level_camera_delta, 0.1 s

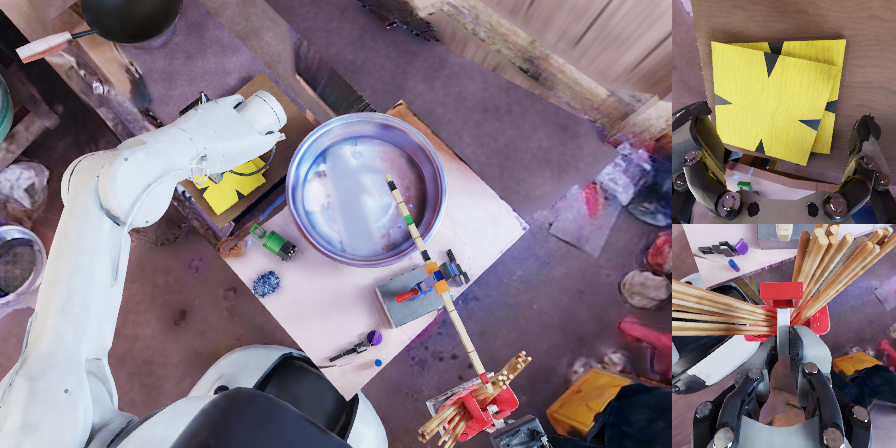R 272 928 -130, -26 77 59, 92 0 40, 11. L -236 1123 414, -37 93 9, 66 19 73, 115. Camera 1176, 0 97 23, 100 0 0

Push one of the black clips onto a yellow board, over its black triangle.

R500500500500500500489 L496500503501500501501
